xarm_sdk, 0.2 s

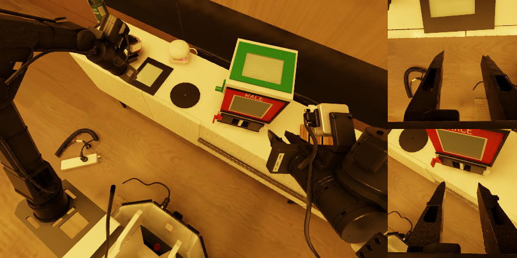R 384 -114 573, 62 48 -62, 54 -84 -10, 31. L 412 385 406, 36 14 -92, -4 -99 -16, 37. Camera 183 -33 919, 32 21 -92, 54 -84 0
right.set_servo_cartesian([384.0, -114.1, 573.4, -170.8, -50.9, 25.7])
right.set_gripper_position(260)
left.set_servo_cartesian([411.8, 385.1, 405.5, -169.9, -20.6, -5.9])
left.set_gripper_position(310)

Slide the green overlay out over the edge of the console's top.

right.set_servo_cartesian([408.9, -82.5, 569.0, -172.9, -51.4, 28.8])
right.set_gripper_position(255)
left.set_servo_cartesian([447.4, 390.5, 393.4, -170.7, -21.5, -5.2])
left.set_gripper_position(303)
